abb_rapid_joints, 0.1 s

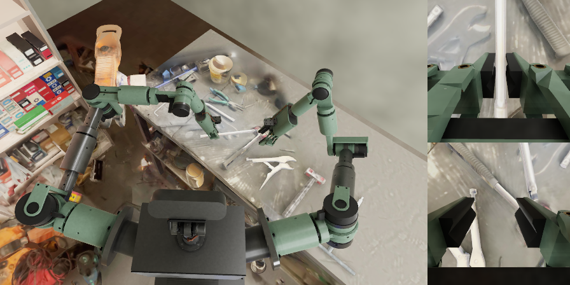R joints 158 -58 -97 -97 89 129 -21, 409 -253 120, 1 40 -92, 100 -2 0, 44. L joints -11 84 -13 -83 -94 75 -14, 430 -58 96, 6 -33 -94, -98 -18 0, 11. Camera -161 -46 1072, 49 0 -87, 3 -100 2
T_ROB_R: MoveAbsJ [158.4,-57.9,-96.6,-96.6,89.1,129.1,-20.8], vmax, fine, tool0;
T_ROB_R: g_MoveTo 44.5;
T_ROB_L: MoveAbsJ [-10.7,84.2,-12.7,-83.4,-93.6,74.8,-14.4], vmax, fine, tool0;
T_ROB_L: g_MoveTo 10.9;

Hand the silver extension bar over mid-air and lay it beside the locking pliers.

T_ROB_R: MoveAbsJ [159.3,-58.7,-97.2,-95.9,88.4,129.1,-20.1], vmax, fine, tool0;
T_ROB_R: g_MoveTo 44.3;
T_ROB_L: MoveAbsJ [-11.8,91.0,-13.2,-73.4,-96.7,75.0,-2.8], vmax, fine, tool0;
T_ROB_L: g_MoveTo 0.0;
